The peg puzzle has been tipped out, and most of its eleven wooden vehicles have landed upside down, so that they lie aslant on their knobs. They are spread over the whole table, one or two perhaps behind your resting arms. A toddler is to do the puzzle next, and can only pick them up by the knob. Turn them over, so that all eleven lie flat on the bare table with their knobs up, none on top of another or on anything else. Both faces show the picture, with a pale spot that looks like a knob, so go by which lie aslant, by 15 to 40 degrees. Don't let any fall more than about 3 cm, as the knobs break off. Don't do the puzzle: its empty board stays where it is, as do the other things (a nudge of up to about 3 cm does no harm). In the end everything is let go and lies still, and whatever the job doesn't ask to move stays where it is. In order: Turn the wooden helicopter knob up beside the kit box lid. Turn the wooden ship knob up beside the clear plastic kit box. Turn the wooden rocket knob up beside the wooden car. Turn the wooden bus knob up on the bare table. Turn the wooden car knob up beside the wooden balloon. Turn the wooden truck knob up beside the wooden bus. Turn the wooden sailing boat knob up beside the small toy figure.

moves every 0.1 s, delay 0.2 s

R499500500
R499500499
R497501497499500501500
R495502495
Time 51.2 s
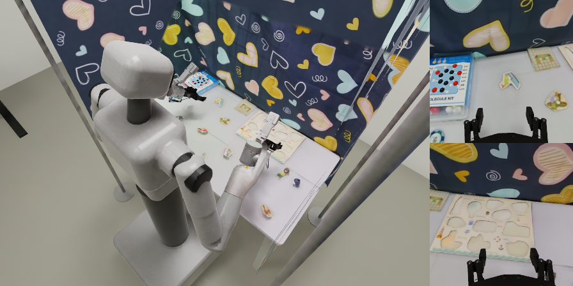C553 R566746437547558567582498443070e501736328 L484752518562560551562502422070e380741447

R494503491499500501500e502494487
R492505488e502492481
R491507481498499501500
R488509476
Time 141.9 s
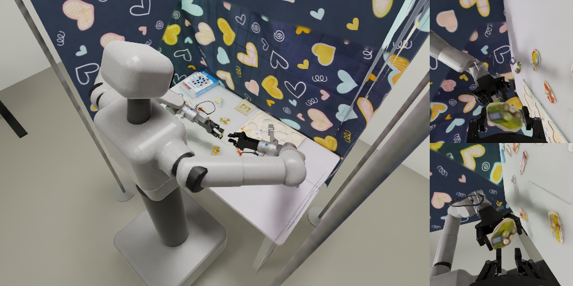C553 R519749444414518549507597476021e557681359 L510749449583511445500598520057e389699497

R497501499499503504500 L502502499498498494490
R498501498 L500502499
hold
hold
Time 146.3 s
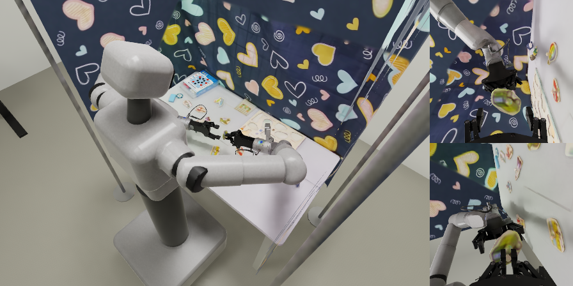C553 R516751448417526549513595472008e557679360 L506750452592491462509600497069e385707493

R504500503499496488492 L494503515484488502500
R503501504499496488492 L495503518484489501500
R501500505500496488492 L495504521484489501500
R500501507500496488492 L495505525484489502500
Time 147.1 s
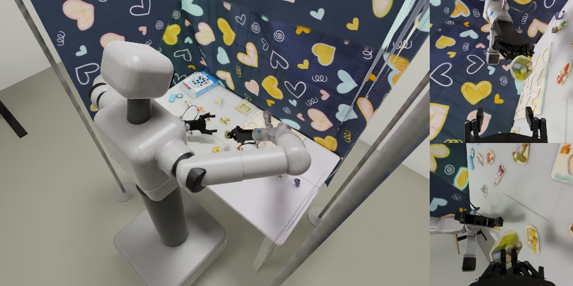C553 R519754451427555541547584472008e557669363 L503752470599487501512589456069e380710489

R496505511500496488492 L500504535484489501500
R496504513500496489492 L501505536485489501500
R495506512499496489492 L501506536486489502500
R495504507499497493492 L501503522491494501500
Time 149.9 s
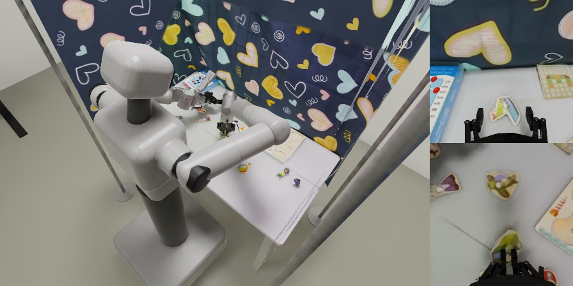C553 R516771470498597523599504490008e547671390 L505767529557553563573503431069e390718487

Re501507497
R498502499
R500502499
hold
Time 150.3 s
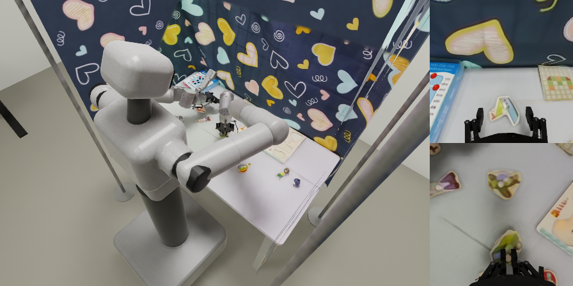C553 R516772470501598522600501492008e546673391 L506768529555556562575500434069e391719487

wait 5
R500506500 L503510504498501502500
R500513501500500499492 L507521508496503504500
R499515500 L506522509495503504500
R497513499 L504519506495503504500
R498509500499500499492e498514500 L503514503496504504500
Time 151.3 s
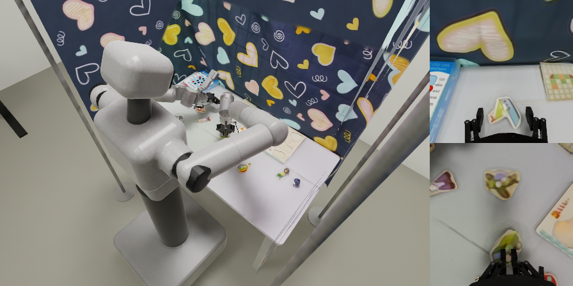C553 R516775470502598522600500492008e546675392 L507772531554560559573500432069e394719487

R499507500e498514500 L502512501496504505500
R496506500 L501508501497502503500
R498504499 L501505500
R498502500 L501504499
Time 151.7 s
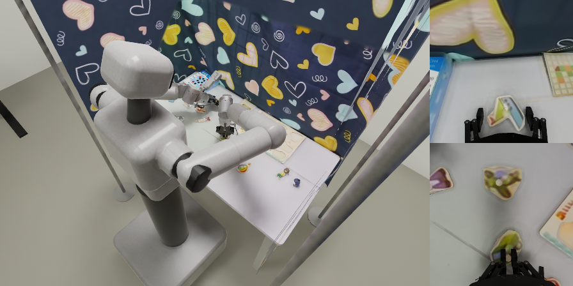C553 R516778470503598521600499491008e545679392 L508778533553567553570500429069e396718488

R498501501 L501504498
R499501501500500500514 L500503499500500500460
R499500501500500499514e500505499 L500502499500500500460
R499500500500500499512 L500501499500501500460
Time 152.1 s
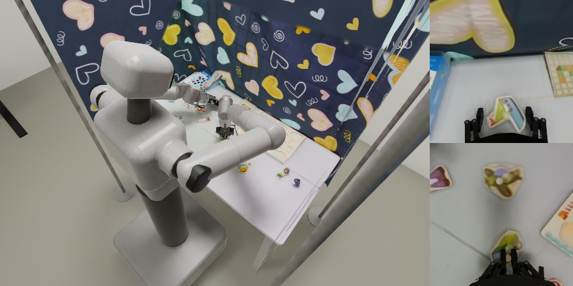C553 R516779469503598521600499491008e545680392 L509779533553567552570500429069e397718488

R498501499 L500501499500501500460
R500500500 L499501499501500500460
hold
hold
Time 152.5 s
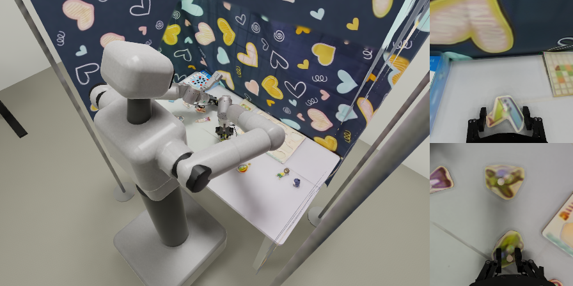C553 R516779470503598521600498491021e545681392 L509779533553567552570500429060e397718488

R500494500502501505500 L500495497495501497490
R500488499503502509500 L500489496491502495490
R504483498504504513500 L500483497488501492490
R505481498506505516500 L501479494485501489490
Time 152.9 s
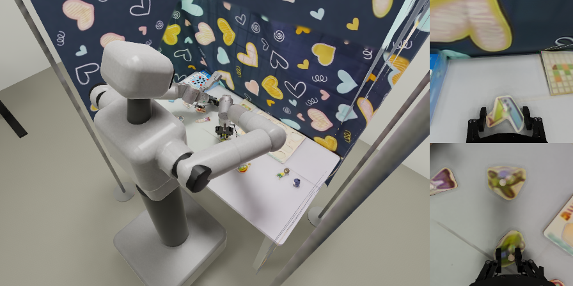C553 R515778470499597522600503491021e546681390 L509779531555568548569495428060e396718488

R509479497506506518500 L501478488484502489490
R510479494506506518500 L501478484484502489490
R512480492506506517500e512507463 L503478476484502489490e485502495
R513481490505506517500e510509464 L503480472485501490490e486504493
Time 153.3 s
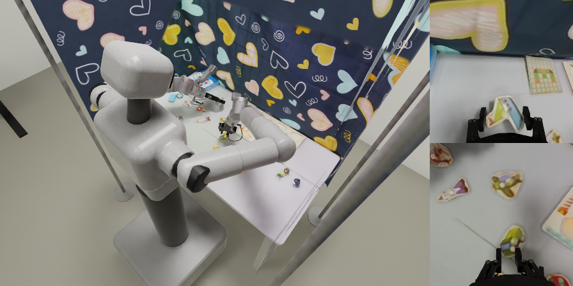C553 R516770469478593531595527486021e552680379 L510771526566568531565469430060e390715489

R510490492503504511500 L503487480490501493490
R510492492503504509500 L503489479491501494490
R509488492504503512500 L504487473489501493490
R512489491503504511500 L504487472490501493490
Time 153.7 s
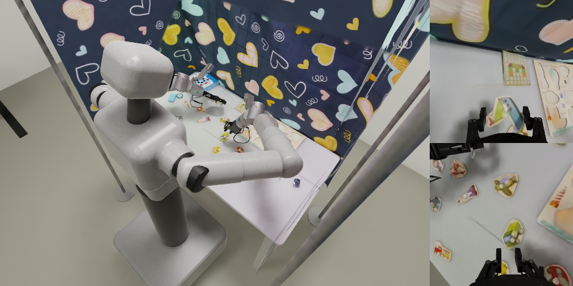C553 R519764466462584538587547483021e555682367 L511765516574565517558449437060e385715487

R513491492503504510500 L504488472490501493490
R511490491504504512500 L505488468489501492490
R514491491503504512500 L505488467489501492490
R514493490503504511500 L504490467489501493490
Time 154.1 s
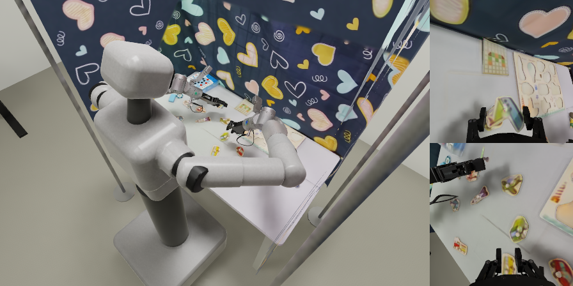C553 R521758463450574545577561484021e556683360 L513760504581559506552434445060e382716486

R513493491504504512500 L505490466489501493490
R512494491503504512500 L506491466489502493490e496512488
R512495491503505512500 L507491465488502492490e497514486
R511494492504505513500 L507492463487501491490
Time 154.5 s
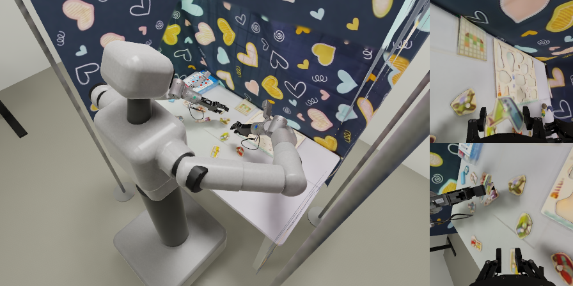C553 R525755460441563550566573485021e556684354 L514757493586552497545423454060e379718483

R511496493503504511500 L506493468489501492490
R510497494503504512500 L506494469487502492490
R507496495504504514500 L507494471486501492490
R506501495503504510500 L505497478489501494490
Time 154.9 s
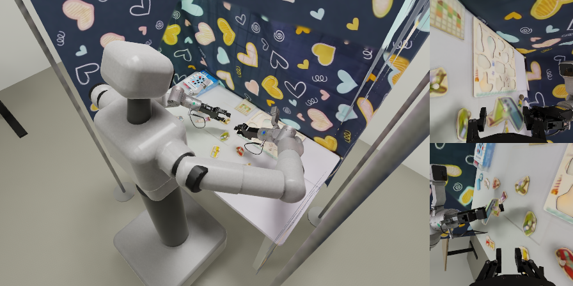C553 R529751457433548557549586486021e556687350 L517753477591539485533411469060e378723478

R504501496502504510500 L505498482490501494490
R503499498503503511500 L505498483489501493490
R503501498503503510500 L504499484490501494490
R501502499502502507500 L503501490493500497490
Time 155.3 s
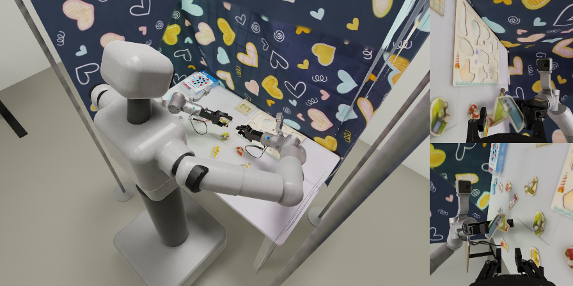C553 R530750456430535562536593489021e555689349 L519751469594528479524405481060e379726475

R500501501502502507500 L503500492493501496490
R500500502502502508500 L503499492492501495490
R499501501502503509500 L503501493491501495490
R499501501503503509500 L503500493491501495490
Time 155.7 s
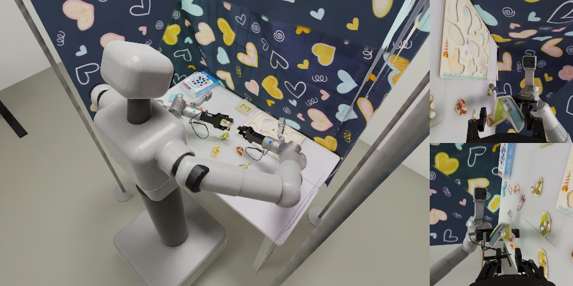C553 R531749455428522566522597492021e554693350 L520750464595517474516401494060e380729471

R499502500502501505500 L502501496495500497490
R498502502502501506500e499504507 L503501496494500497490e504508491
R497499504503502509500 L504499495491501495490
R497503502501502506500 L504500497494500496490
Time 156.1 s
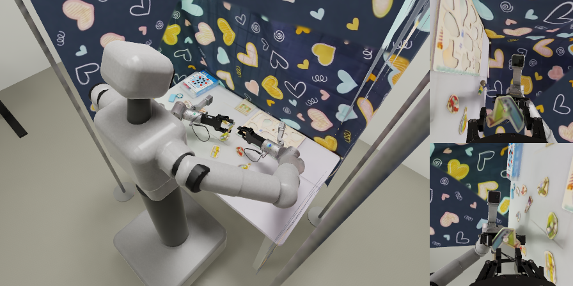C553 R531749456428512569512599495021e553696351 L521750461596508472510401504060e381731469

R499502501 L502501501
hold
hold
hold
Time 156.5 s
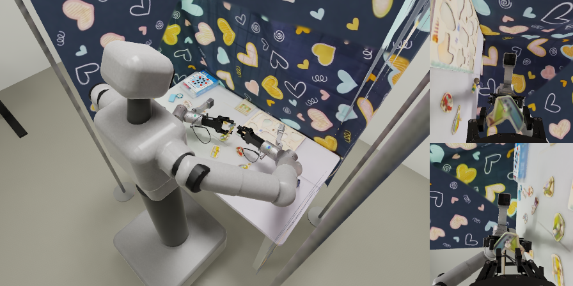C553 R530749456429506570505600496021e552697352 L522750460596503471506401510060e382733467

R496501505
R492502509
R491501508
R492500506
R494500506
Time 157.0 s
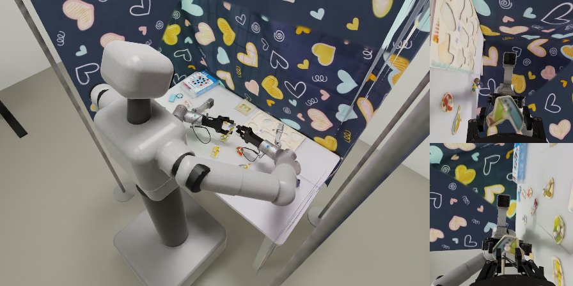C553 R529750458429506571505600496021e552698353 L522750460596503471506401510060e382733467

R493500506
R494500505
R494500505
R494500505
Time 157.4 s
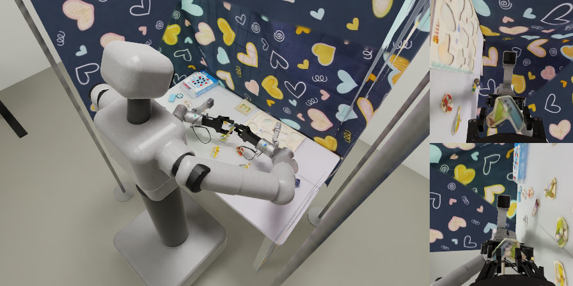C553 R527750460429506571505600496021e552699354 L522750460596503471506401510060e382733467

R495500504
R496500503
R497500503
R498500502500500499478
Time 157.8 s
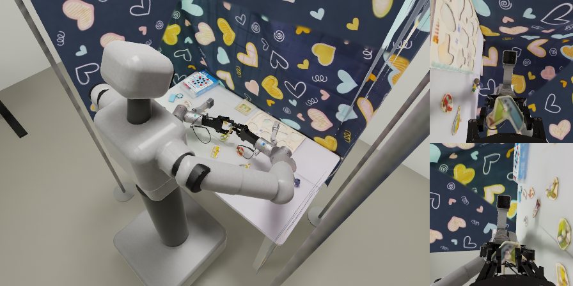C553 R525750462429506570505600496021e552699355 L522750460596503471506401510060e382733467

R499499501500500499478
R500499500500500500488
R500500500500500500492
R500500500500500500492
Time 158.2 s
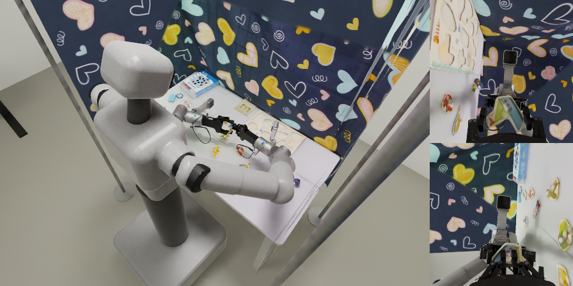C553 R524750462429506571505600496009e551699355 L522750460596503471506401510060e382733467

R500499500500500500492
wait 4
L500500500500500500514
L500500500500500500511
L500500500500500500510
hold
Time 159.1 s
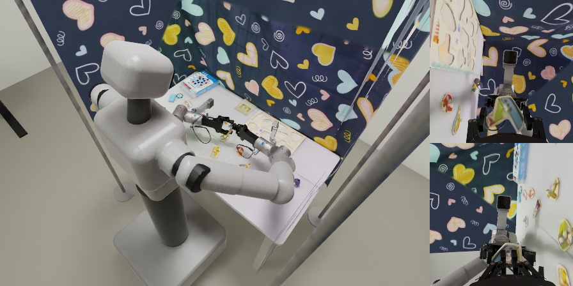C553 R524750462429506571505600496009e552699355 L522750460596503471506401510063e382733467

hold
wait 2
R503500497 L496500504
R506500495 L491501508
R508500494498498496492 L487502511
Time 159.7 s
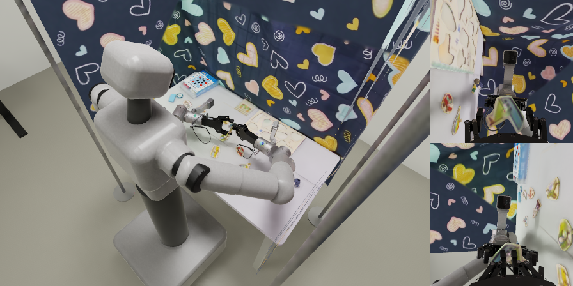C553 R524750462429506571505600496009e552699355 L522750460596503471506401510069e382733467

R508501494496497491492 L485503512502501501500
R509500494495495486492 L479503515503501502500
R509500492494493483492 L474503518504501502500
R512500492494492482492 L471503518504501501500
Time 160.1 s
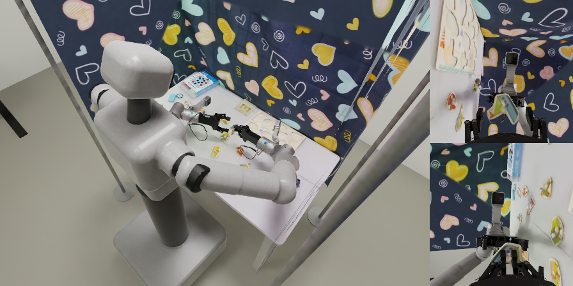C553 R527751460428515568514599492009e553696354 L517750465596503471506401509069e378731469

R514500492494492482492 L470503517504501501500
R516502490494492482492 L473504513504501502500
R518503488494492483492 L478503510504501502500
R520505486494493483492 L486502506503501501500e491494499
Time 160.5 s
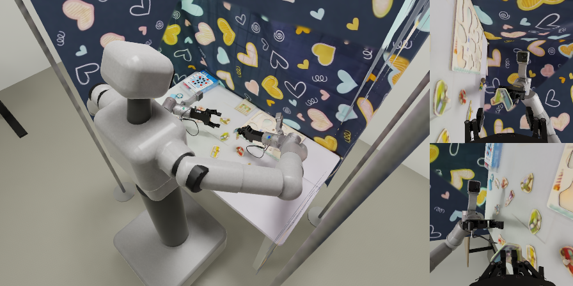C553 R531752456428540556539591486009e555688354 L507751472595506470507400504069e371725471

R521507485494493482492 L492502503503501501500e494498498
R522508483494492482492 L496501500
R523509482493492483492e503478504 L498500498
R524510481493492483492e502478503 L499501498
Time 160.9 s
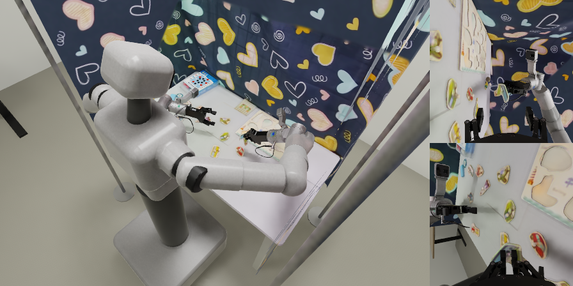C553 R538755450434560545559579483009e557682354 L502752475595508470508400500069e368722472

R524511480494492482492
R522510481494492482492
R521513479493492482492
R519512481493492483492
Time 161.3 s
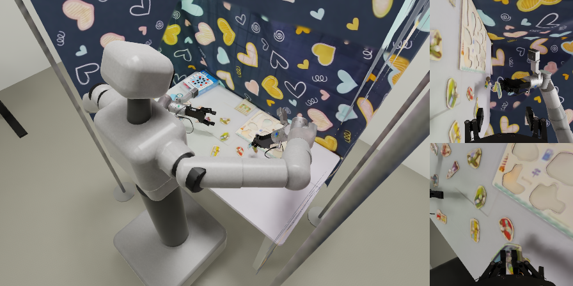C553 R549761441449581530581557485009e558675354 L502751475595508470509400499069e367722472

R517512482493492483492
R514512485494492483492e500485505
R511512487494492483492e500484508
R509510491493492482492
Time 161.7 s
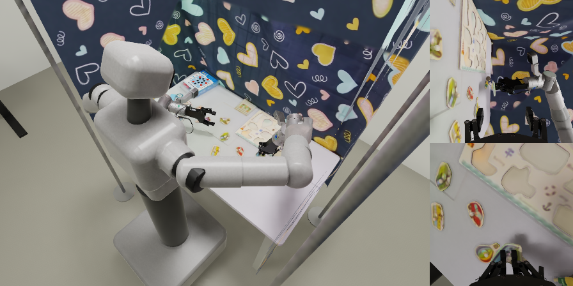C553 R557767433469594516594533490009e558671354 L502752475595508469509400499069e367722472

R505508495493491483492
R500509497494492487492
R499509498495494489492
R497514499497497494492e498493516
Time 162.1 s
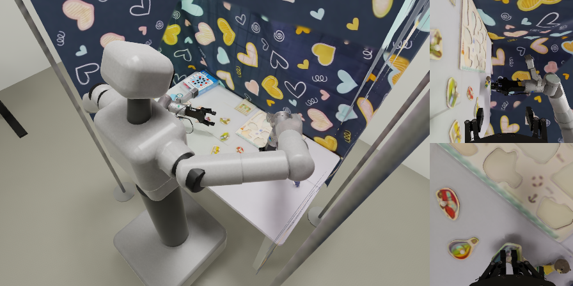C553 R561771429492600505600508498009e557667358 L502752475595509469509400499069e367722472

R495520500e498495516
R501516499
R502512500
R499511499
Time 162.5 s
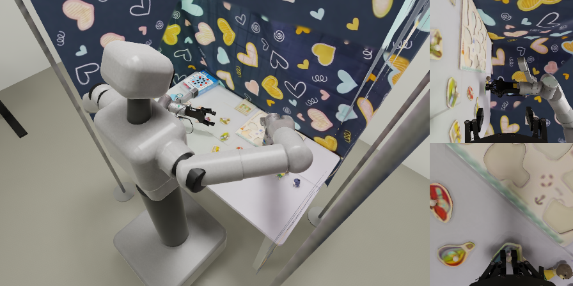C553 R561776428499600501600501502009e557666363 L502752475595509469509400499069e367722472

R499509499e499498507
R499506500e499495507
R501502500
R501500502501500500514
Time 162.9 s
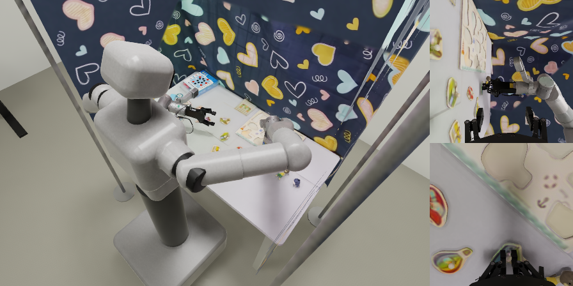C553 R561780428499600501600501502009e557667364 L502752475595509469509400499069e367722472

R500500501500500500514
R500500500500500500511
hold
hold
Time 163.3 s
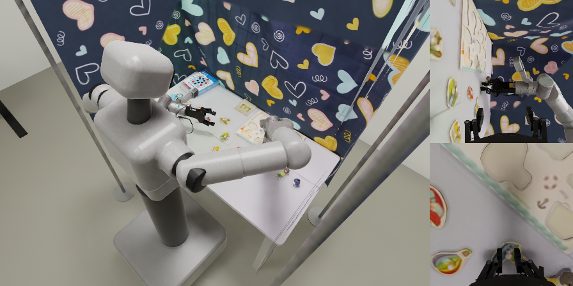C553 R561780428499600501600501502020e556666365 L502752475595509469509400499069e367722472

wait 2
R500490500
R500480500
R501470501500500500538
R501468502501500500538
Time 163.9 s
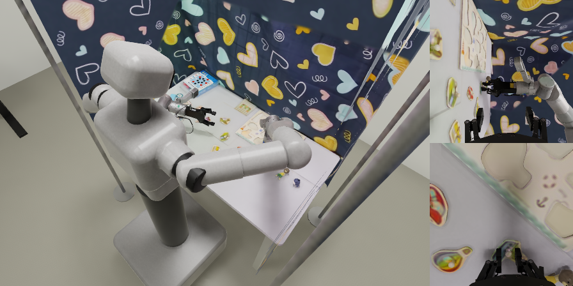C553 R561778428499600501600501502021e556665365 L502752475595509469509400499069e367722472

R501472502501500500527
R500477501501500500508
R500481501e497483499
R500484501e497484501
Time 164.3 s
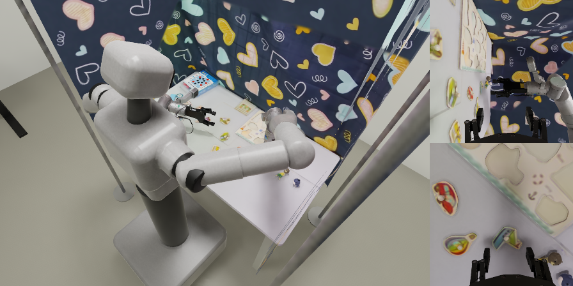C553 R561767428499600501600501502058e556659362 L502752475595509469509400499069e367722472

R502486501
R499489501
R499493500
R499493499
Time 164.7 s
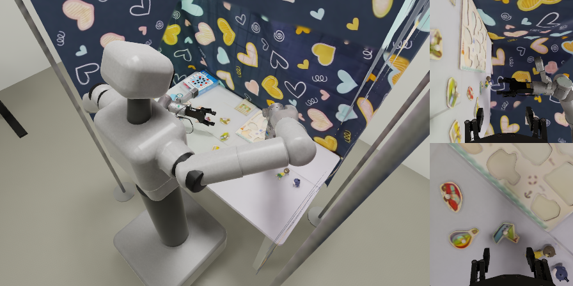C553 R561762429499600502600500502059e556655361 L502752475595509469509400499069e367722472

R500492500
R500492500e498491502
R500493500e497491503
R500496500
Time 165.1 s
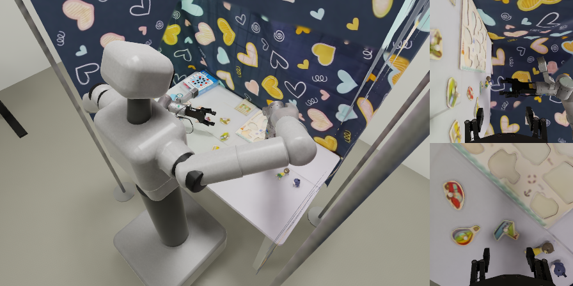C553 R561759428499600501600501502059e555653360 L502752475595509469509400499069e367722472

R499499501
hold
hold
hold
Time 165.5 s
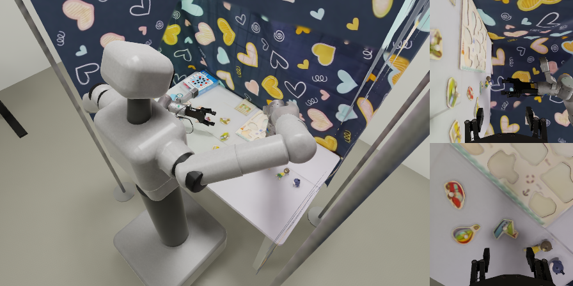C553 R561758428500600502600500502059e555651360 L502752475595509469509400499069e367722472

hold
hold
hold
hold
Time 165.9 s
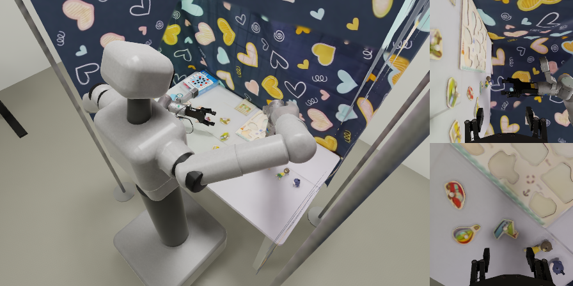C553 R561758428499600502600500502059e555651361 L502752475595509469509400499069e367722472

hold
hold
hold
hold
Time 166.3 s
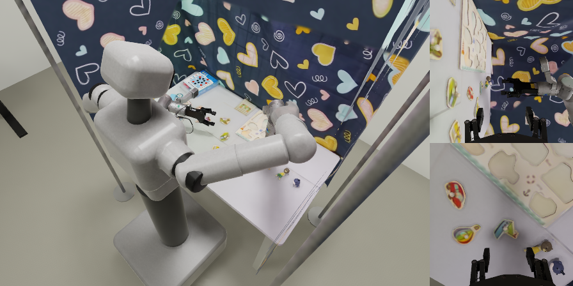C553 R561758428499600502600501502059e555651361 L502752475595509469509400499069e367722472

hold
hold
hold
hold
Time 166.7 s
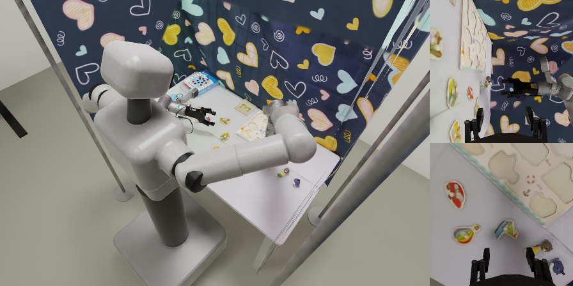C553 R561758428499600502600501502059e555651361 L502752475595509469509400499069e367722472

done
